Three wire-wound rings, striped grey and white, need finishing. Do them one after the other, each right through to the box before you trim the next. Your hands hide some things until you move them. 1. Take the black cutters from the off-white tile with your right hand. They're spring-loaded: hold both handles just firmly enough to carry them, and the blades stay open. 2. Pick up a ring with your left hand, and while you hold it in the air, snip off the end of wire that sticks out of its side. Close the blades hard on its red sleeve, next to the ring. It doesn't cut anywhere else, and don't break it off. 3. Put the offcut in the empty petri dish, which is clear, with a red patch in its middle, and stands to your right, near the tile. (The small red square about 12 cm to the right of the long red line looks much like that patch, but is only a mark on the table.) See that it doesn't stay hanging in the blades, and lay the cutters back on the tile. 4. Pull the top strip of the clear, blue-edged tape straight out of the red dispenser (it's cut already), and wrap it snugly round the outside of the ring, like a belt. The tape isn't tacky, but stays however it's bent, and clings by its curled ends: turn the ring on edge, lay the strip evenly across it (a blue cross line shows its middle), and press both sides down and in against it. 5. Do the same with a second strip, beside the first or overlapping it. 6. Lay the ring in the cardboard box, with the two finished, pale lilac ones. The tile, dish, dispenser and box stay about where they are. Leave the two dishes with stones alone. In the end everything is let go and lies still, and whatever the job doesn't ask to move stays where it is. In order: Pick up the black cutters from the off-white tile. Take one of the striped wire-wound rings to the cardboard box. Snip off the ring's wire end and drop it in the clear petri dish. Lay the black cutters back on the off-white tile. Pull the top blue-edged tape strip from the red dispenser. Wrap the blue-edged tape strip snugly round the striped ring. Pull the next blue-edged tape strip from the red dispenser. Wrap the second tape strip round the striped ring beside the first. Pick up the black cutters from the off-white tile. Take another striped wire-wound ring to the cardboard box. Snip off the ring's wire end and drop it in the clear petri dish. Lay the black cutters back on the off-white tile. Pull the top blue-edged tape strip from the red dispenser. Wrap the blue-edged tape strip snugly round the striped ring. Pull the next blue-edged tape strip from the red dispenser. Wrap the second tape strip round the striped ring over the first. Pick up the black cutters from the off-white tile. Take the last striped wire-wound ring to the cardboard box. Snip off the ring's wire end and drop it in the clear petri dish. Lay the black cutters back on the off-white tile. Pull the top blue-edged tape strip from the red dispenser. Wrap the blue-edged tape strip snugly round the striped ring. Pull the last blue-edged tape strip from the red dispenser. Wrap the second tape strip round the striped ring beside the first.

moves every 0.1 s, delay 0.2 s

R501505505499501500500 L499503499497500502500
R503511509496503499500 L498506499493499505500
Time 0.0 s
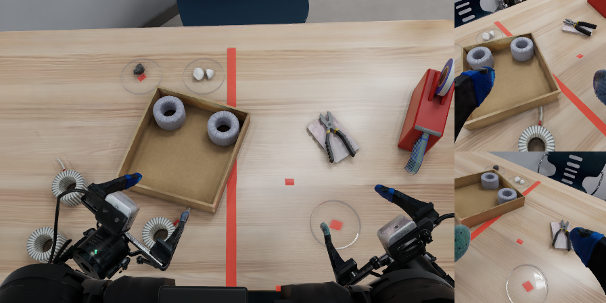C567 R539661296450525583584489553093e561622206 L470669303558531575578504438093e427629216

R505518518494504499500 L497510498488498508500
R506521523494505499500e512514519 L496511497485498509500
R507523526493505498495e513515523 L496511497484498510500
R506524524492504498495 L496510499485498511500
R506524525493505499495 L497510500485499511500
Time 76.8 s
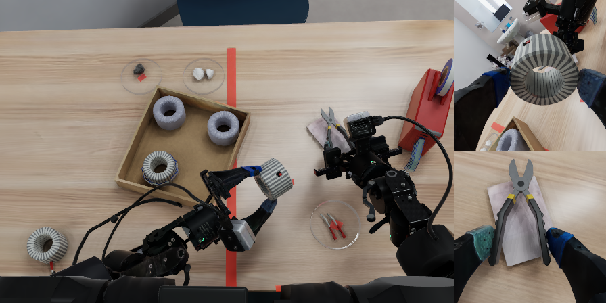C567 R551706342480564574597500526048e564641259 L513680311583499555539571441062e435646256

R498511499
R500505500500500501518
R500502500500500501518
R499500500500500500511
hold
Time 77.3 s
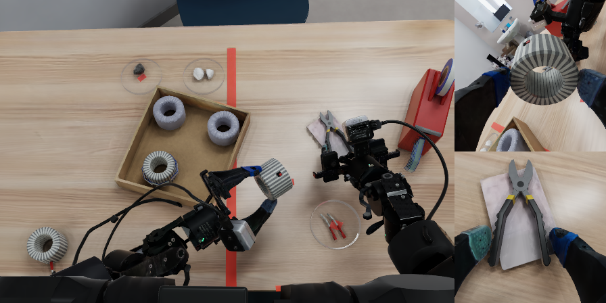C567 R551710342480564574597500526065e562642261 L513680311583499555539571441062e435646256

R499489498
R499478496
R502462490
R504456483497502500500
R514461482495507500492
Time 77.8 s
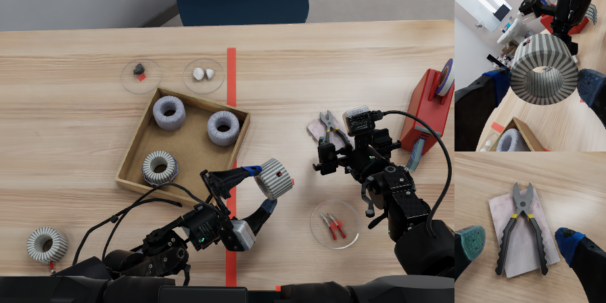C567 R550701343480563575597500526066e566639258 L513680311583499555539571441062e435646256

R522473480493512501492
R530491477490515501489
R532500478489516500493
R532504480489517500490e503497488
R532504480489517501494e502498490
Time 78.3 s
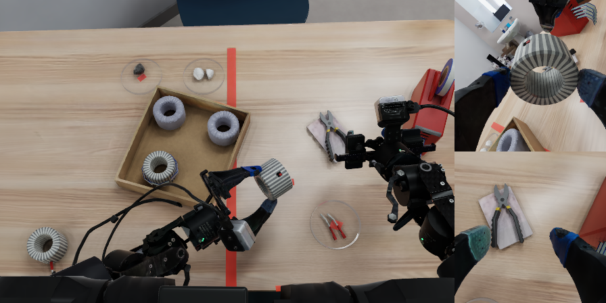C567 R562688336495571571600502505053e575633249 L513680311583499555539571441062e435646256

R532504480490517501491
R529504481490515501493
R520504485493510500500
R517505489494509500493
R516508489492509501494
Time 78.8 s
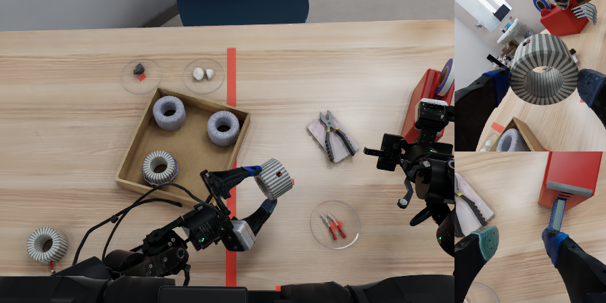C567 R576687330511579560598502479040e577632246 L513680311583499555539571441062e435646256

R517506491493509501500
R515501496496508500500
R510501501497506500500
R507503504498504500500
R504504505498503500500
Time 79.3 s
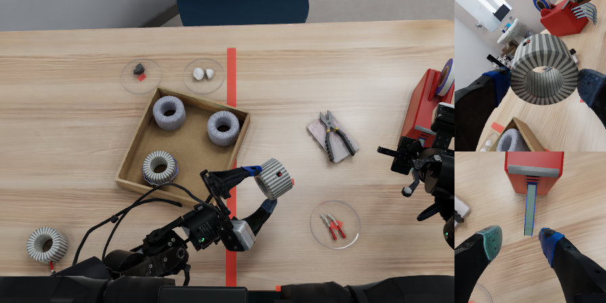C567 R583690327517584551594501467035e577631248 L513680311583499555539571441062e435646256

R502506504497503501500
R503505504498504501500
R503504504498503500500
R501503501
hold
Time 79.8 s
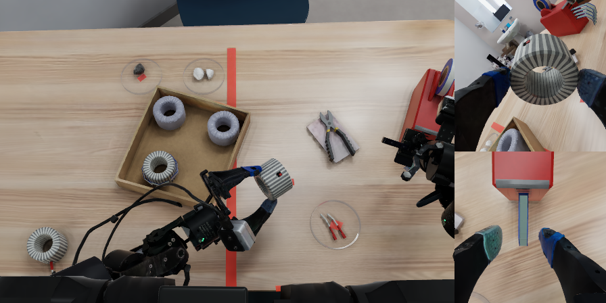C567 R585691329519586548592500462035e576632251 L513680311583499555539571441062e435646256

R500501498
R500501498
R500501498
hold
hold
R500509499500501500494
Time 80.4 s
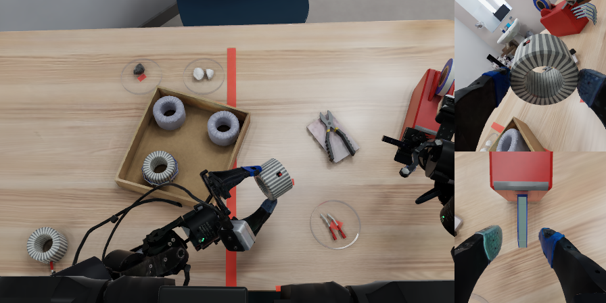C567 R585692329520586547592500461035e575633252 L513680311583499555539571441062e435646256

R500518499500500500495
R498520499
R499514500
R500505502501500500478
R500501502501500500478
R500499503501500500488
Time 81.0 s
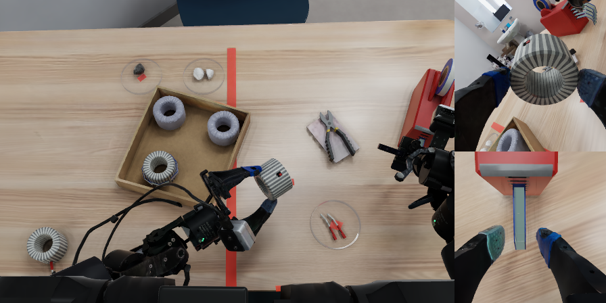C567 R585699328520587546592500461020e573635253 L513680311583499555539571441062e435646256

R500499502
R500499502
R500499502
R498499497
R496499491
R490500478
R487502464
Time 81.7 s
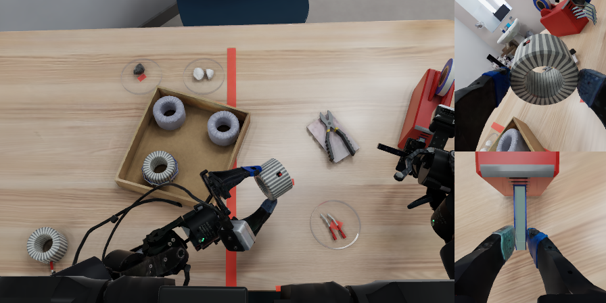C567 R584698329520586547592500460010e573635251 L513680311583499555539571441062e435646256

R489503469
R489504468
R488503464
R485505457
R485498458497498500500e498492465
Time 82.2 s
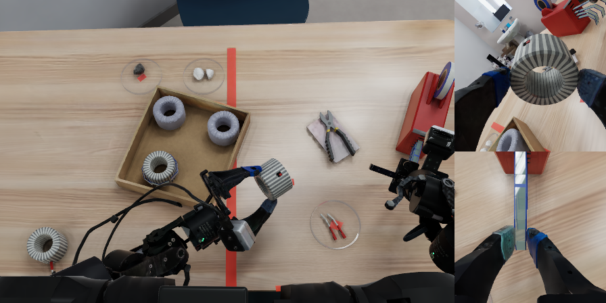C567 R578697316520585549592501461010e575633240 L513680311583499555539571441062e435646256

R486491459497497500500e498488464
R487489466498497501500
R486477478497491501500
R485463490497486500500
R479464503499482499500e513482500
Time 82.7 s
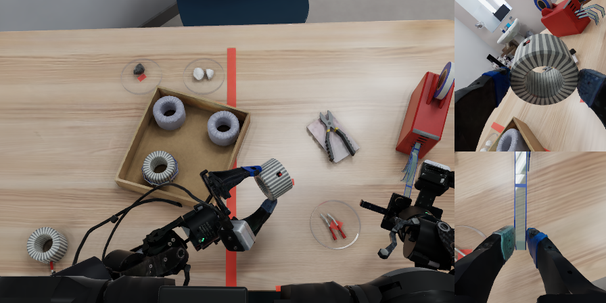C567 R571692302516586548594501467010e576628228 L513680311583499555539571441062e435646256

R470476506498480500500e507493506
R467483507498481501500
R468480513500480500500
R480487509500487499500
R479487508500488499500
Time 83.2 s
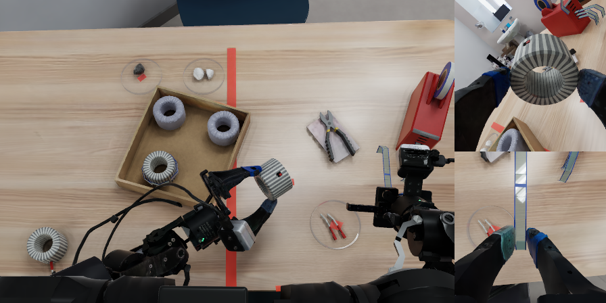C567 R558679305501587550600500497010e580622231 L513680311583499555539571441062e435646256

R473485509499484500500
R480487509500488500500
R481487509500488500500e499507514
R474485509498484500500e497510519
R479487509500488500500
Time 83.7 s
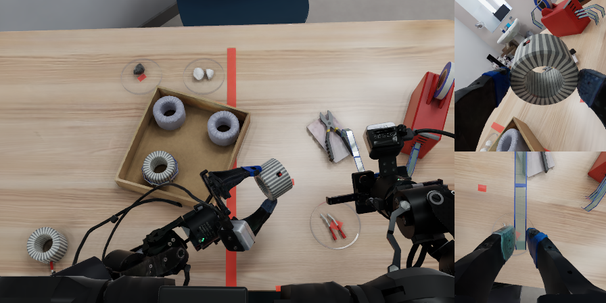C567 R549673309492588548598500518010e582623239 L513680311583499555539571441062e435646256

R479487509501488500500
R475487507499485500500
R480488507500489500500
R482494501500492500500
R480500494499491500500
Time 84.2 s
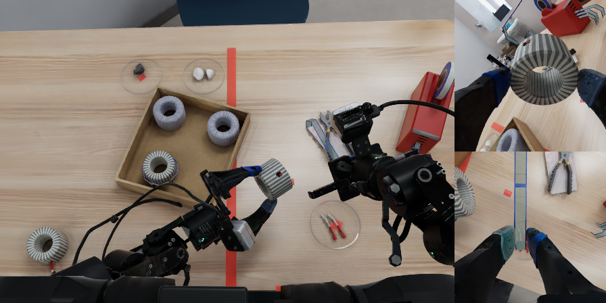C567 R538666314481587545592500540010e580627247 L513680311583499555539571441062e435646256

R480500494499491500500
R484499495500493500500
R487499496500494500500
R490501495499496500500
R492502495499497500500e502496504
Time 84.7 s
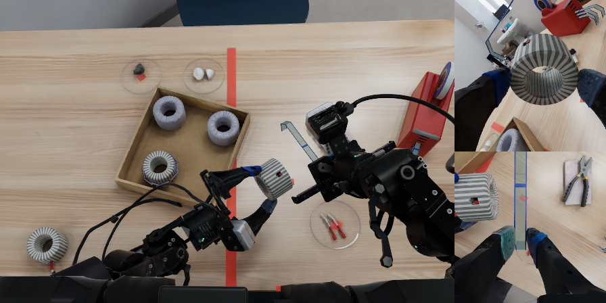C567 R530666312476588541586500551010e579629250 L513680311583499555539571441062e435646256

R493502495e504495503
R495502495500498499500
R494501495500497500500
R496501496
R498500497
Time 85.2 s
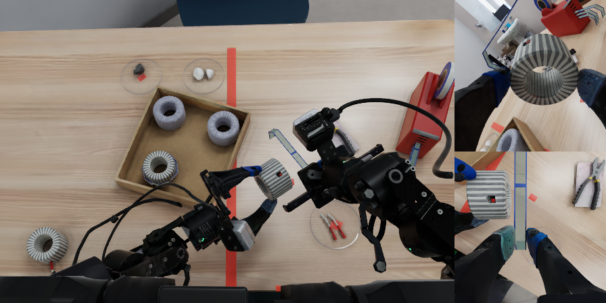C567 R526668310474588539584500554010e579629252 L513680311583499555539571441062e435646256

R499501497
R499501497
R500501498
R500501498
R500501498
R500501498
R500501498
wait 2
R494505495501500500500
R488509490502500501500
R485515485
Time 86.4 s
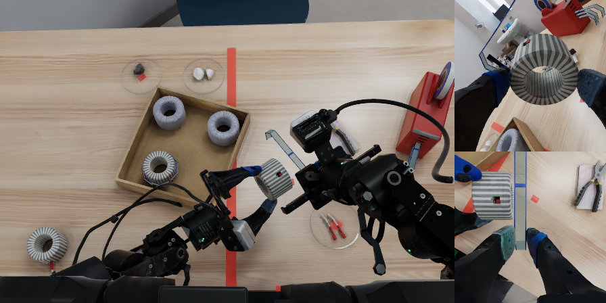C567 R526667310475587541584498555010e578629251 L513680311583499555539571441062e435646256

R487518485500499502500
R492516491
R497513494
R500508498499501500518
R501504498499500500518
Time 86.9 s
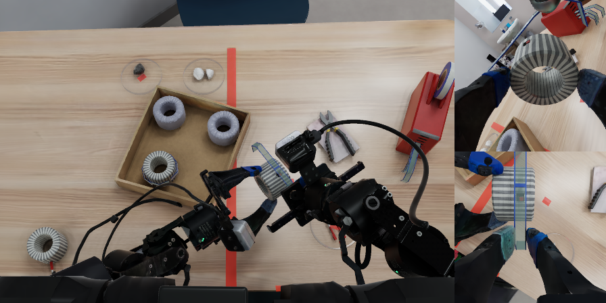C567 R520673306472586543583499556010e577631249 L513680311583499555539571441062e435646256

R500502498499500500512
R501502498
R499490497500499501511
R498478496501496503511
R496481496503491506512 L499500499500502500490
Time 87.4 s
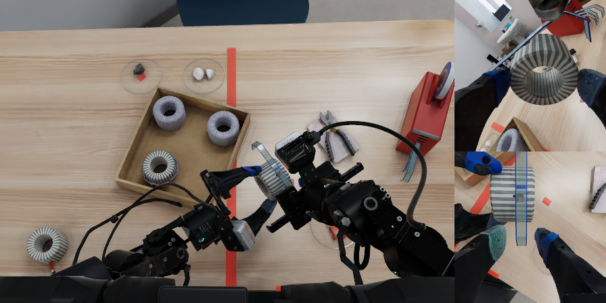C567 R520673306471586543583500556031e578630248 L513680311583499555539571441062e435646256

R495491496506487508507 L499500497500504500490
R494500492505486509510 L497500494500508500490
R495502491504487508506 L496499493500510501490
R495501492505487508509 L494499492500513501490
R495500492505487508506 L494499489501516500490
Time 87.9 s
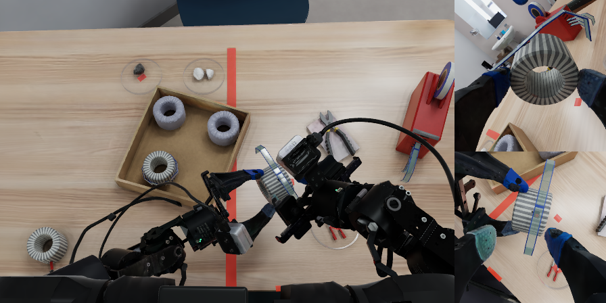C567 R516667303450576542568504573049e582624245 L513680308588500547534570437062e434646257

R496501492504487508509 L493498488501517500490
R496501492504486509506 L492500488500518501490
R496501493505486509510 L493499488500519501490
R496502493505487508507 L493500489501518501490
R498502495502493504500 L494501494501511501490
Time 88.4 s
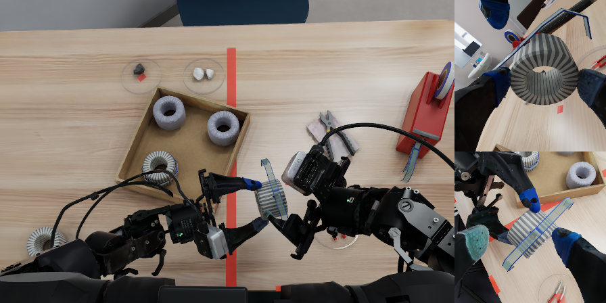C567 R511665300428561533546506589063e585620243 L511679301598498517514570430062e431643262

R498502495502493504506 L495501494501509501490
R495500494503491506506 L496499492500511501490
R496501496503492506500 L496499493500510501490
R496500497504492506506 L496499495501509500490e503501503
R495499497504490507506 L496500494500509500490e504502502
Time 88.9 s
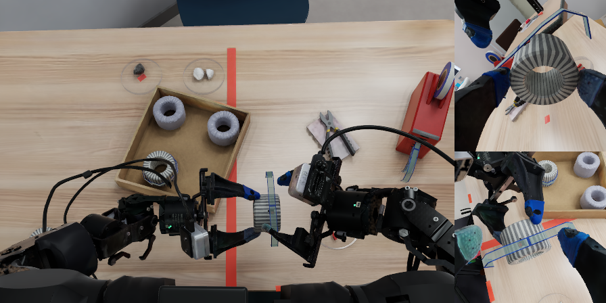C567 R509665296418553524531505595072e584620244 L509679297600499498499570429062e431642267

R496498499504491506500e501499512 L497499498500506500490
R497497502504493505500e502496514 L498500496500506500490
R499499501504493503500 L498499498500505500490
R499499502503496502500
R500499503
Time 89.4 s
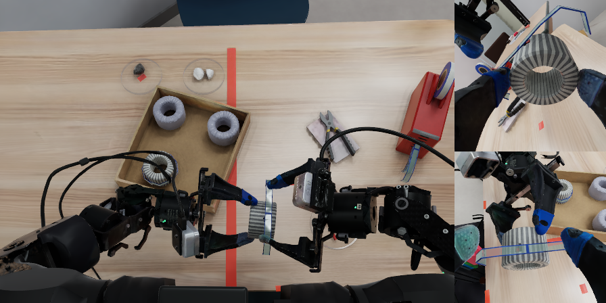C567 R507665294411543513516502599077e584621246 L507679294599499486490570430062e432642268

R500498503
R500498503
R500498503
R500499503
R500499502
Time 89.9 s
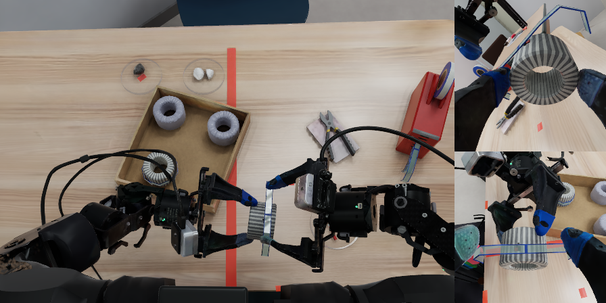C567 R507665294410542513515501599077e584621247 L507679294599500485490570430062e432641269

hold
hold
hold
hold
hold
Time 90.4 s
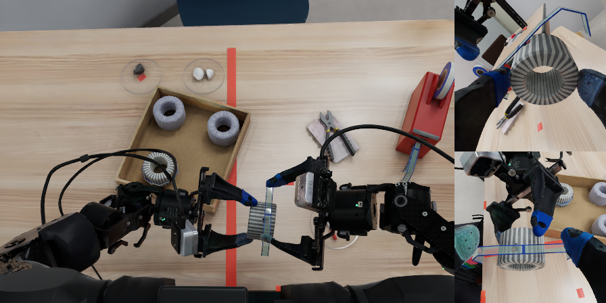C567 R507664294410542513515500599077e584621247 L507679294599500485489570430062e432641269

hold
hold
hold
hold
hold
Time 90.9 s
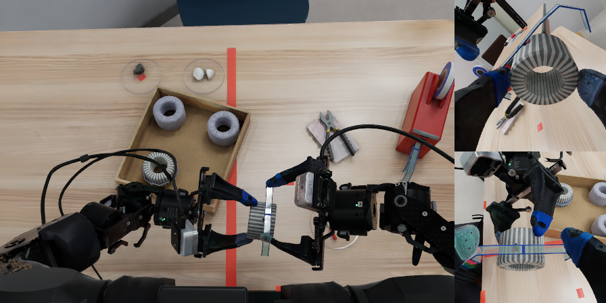C567 R507664294410542513515500599077e584621247 L507679294599500485489570430062e432641269

hold
hold
hold
hold
hold
hold
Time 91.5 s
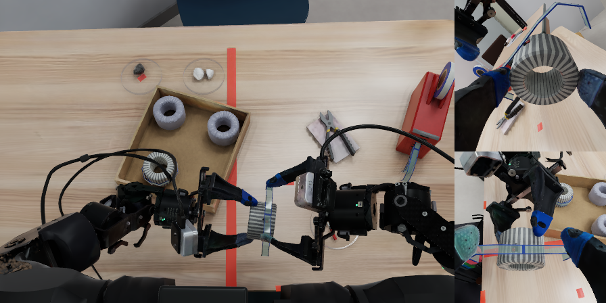C567 R507664294410542513515500599077e584621247 L507679294599500485489570430062e432641269

hold
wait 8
R501506502495501501500
R502513503490501501500
R502516502493501501500
R502516500
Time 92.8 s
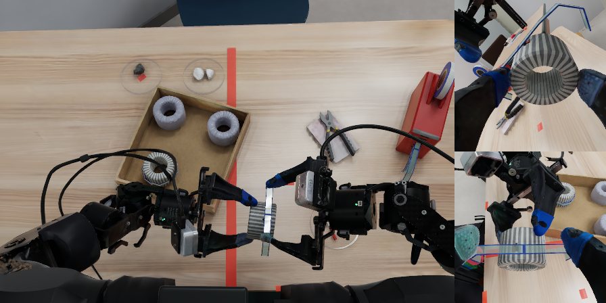C567 R507666295410541511515507599077e583622248 L507679294599500485489570430062e432641269

R500515498e500499507
R500515497e500498509
R502518497
R504519498
R503514499 L500498501
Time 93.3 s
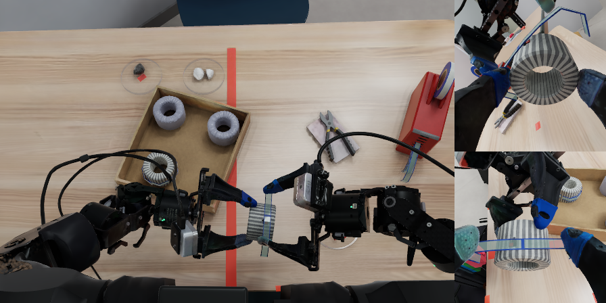C567 R507672294409539510515509598077e582624251 L507680293599501484488570430062e432641269

R503509499500500498513e502496507 L500498501
R502506499500500498513e503493509 L501498501
R503507500500500498495
R502508501500501499488
R502509501500501499482
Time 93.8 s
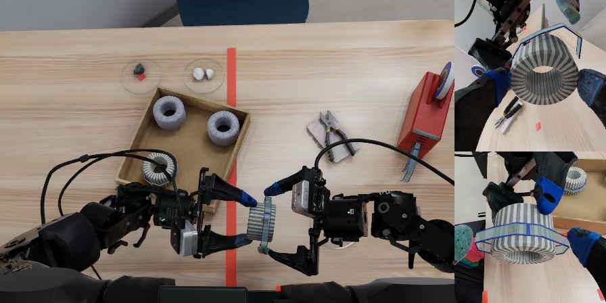C567 R507677293409541510514509599085e582624253 L507679294599500484489570429062e432641269

R500509499500500499489
R500507498499500499494e500497507
R501508498499500499489e501496509
R502508497499499499490
R503507498500500498493
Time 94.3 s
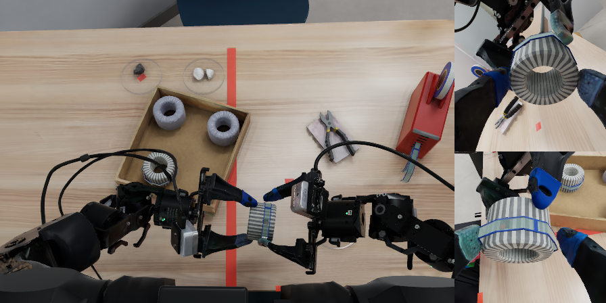C567 R506679294409540511516509598066e581625255 L507679294599500484489570430062e432641269

R503507498500500498495
R503506498500500498495
R503506498500500497495
R503506498499500497505
R503506498
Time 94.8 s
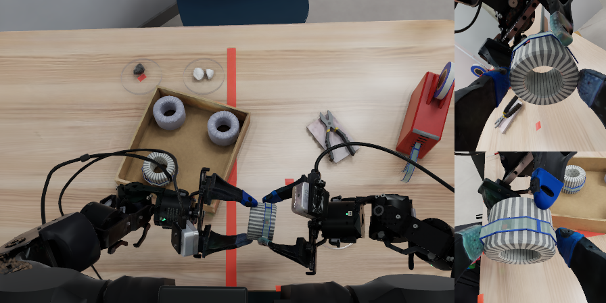C567 R506679294408539511515509598064e581624256 L507680294599501484488570430062e432641269

R503505498
R503505498
R502504498500500498517
R502504499500500498517
R500499500499500501511
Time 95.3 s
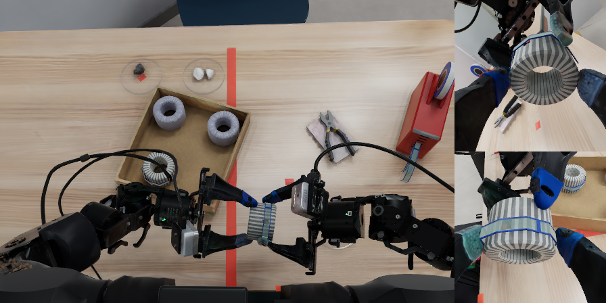C567 R507681294410541511515508599069e581624256 L507679294599499485490570429062e432641269

R498494501 L499505499
R498495500 L499504499
R499496500 L499503500
R499497500 L499502500
R499498500 L499502499
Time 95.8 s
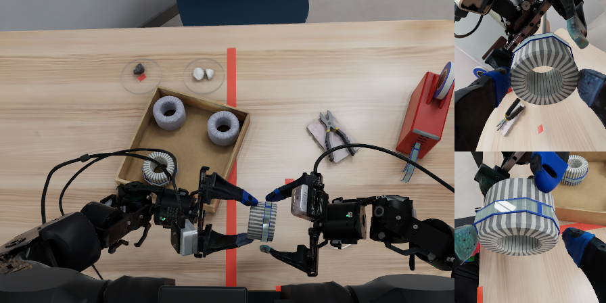C567 R508682294410542510515509598080e581624256 L507678294599499484490570430062e432641269

hold
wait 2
R506489500
R513479499
R524478502499505498500
R529480505498509497500
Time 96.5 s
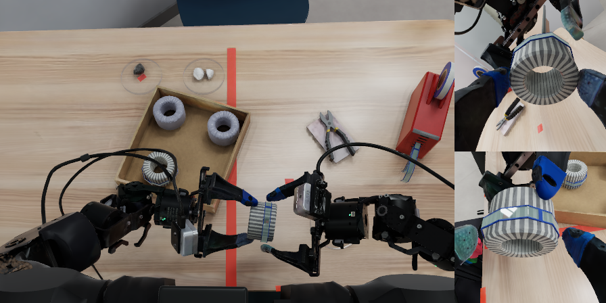C567 R510677293410541510515509598080e583621255 L507679294599499484489570430062e432641269

R523488504498508497500
R521501504496511496496 L501500503500496500490
R523509507494515495500 L502500506500493500490
R529513510493518494493 L503499510499488499490
R528512510493518494495 L504499513498484499490
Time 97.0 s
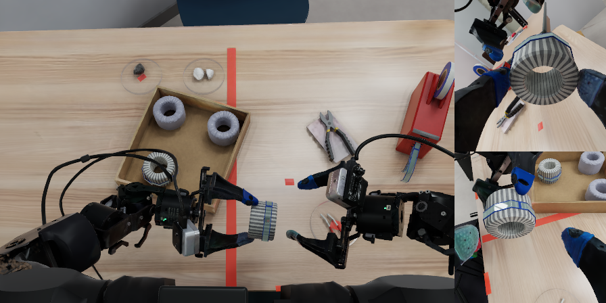C567 R522672298415546525534513593076e588611251 L508679295599500488492570429062e432642267

R529513509493518494493 L505499513498482498490
R529513509493518494500 L505499512498483498490
R528513509493518495493 L505499513498483498490
R529513509493518495500 L505499514498483498490
R530513509492519494494 L505499513498483498490
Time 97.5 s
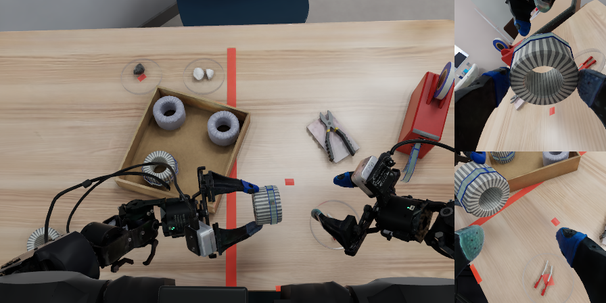C567 R535676305430555545563518576066e589606249 L510680302598500518513569428062e432644261

R530513509492519494500 L507498512498483498490
R529512509493518494493 L506497513499483498490
R529512509493518494495 L506497513499483498490
R530513509493518494493 L505498511499486498490e512507486
R529512509493518495500 L505498507498489498490e511506488
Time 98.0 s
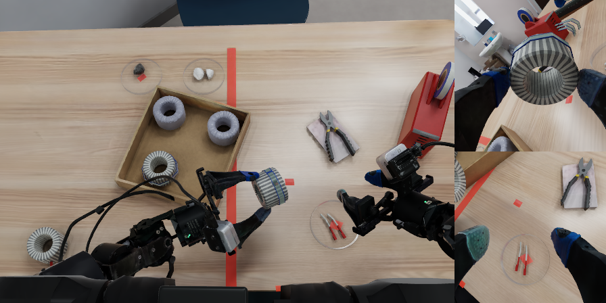C567 R549681311452566558585520548056e589605249 L511681309589500546534567434062e434646256

R529512510493518495493 L502498504499494499490
R528511511494518495500 L502497501
R528510512494519495494 L501497501
R528507515494519495500 L500498500
R527506516495518495493
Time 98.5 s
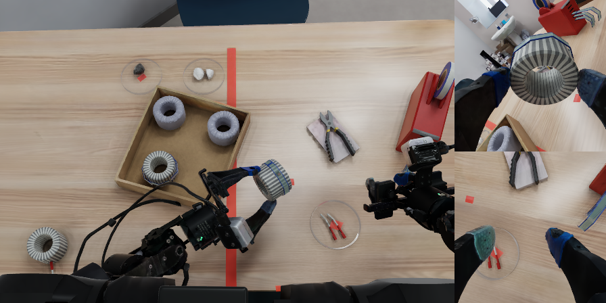C567 R564687314478577560598516516046e589607249 L512681311584501554541565436062e436647253

R527507517496518495495
R525507516495518496493e494522500
R521506514496516496500e493523499
R517507507497512497500
R512511501495510498500
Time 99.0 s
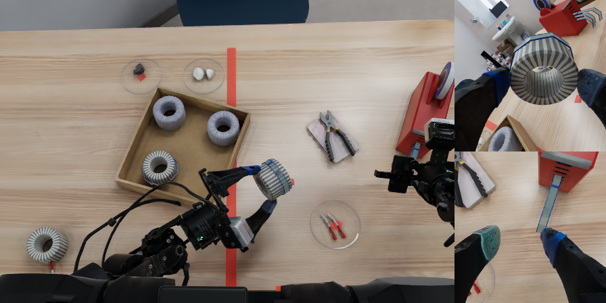C567 R577688324502581558598508484036e587613251 L512680311584500555541566437062e436647253

R509509504495510498500
R507504509497509498500e491520502
R505502510499507498500e490520501
R505504505499507499500
R504510498496507499495
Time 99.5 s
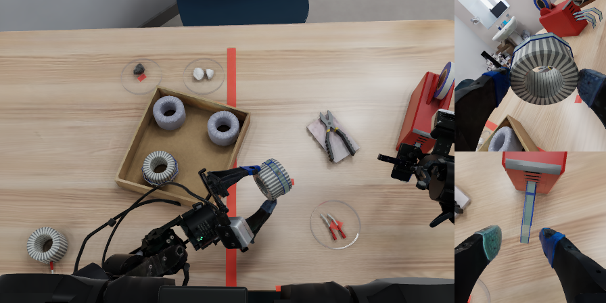C567 R582691327513583553595504470036e584620252 L512680311584500555541566437062e436647252

R503507502497507498495
R503504506498506498500
R501501506499503499500e491514502
R501501503e493511498
R500502499
